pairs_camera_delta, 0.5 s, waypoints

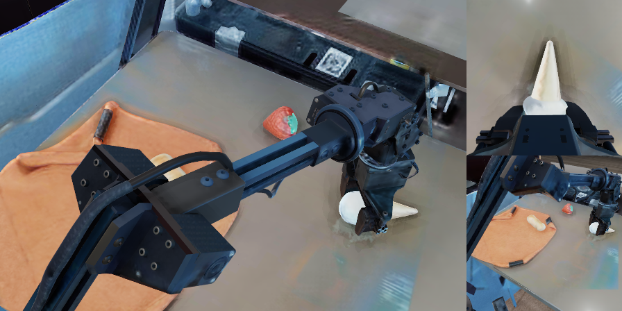R 140 58 664, -2 63 78, 20 77 -61, 42. Camera 578, 0 -63 -78

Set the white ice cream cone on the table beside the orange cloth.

position x=+0 y=-7 z=-9 rotation rx=+0.1 ry=+0.1 rz=-0.1 grip=-42
